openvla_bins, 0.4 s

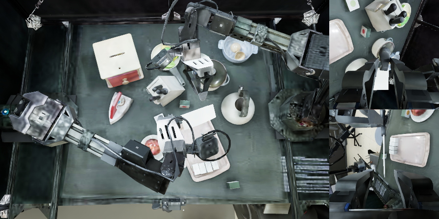R 98 -43 677, 13 88 46, -21 -43 88, 37. L 25 37 686, 15 -49 86, -24 -86 -45, 17. Camera 925, -1 -24 -97

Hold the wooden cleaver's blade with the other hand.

131 153 141 128 128 128 131 128 128 129 128 128 129 0
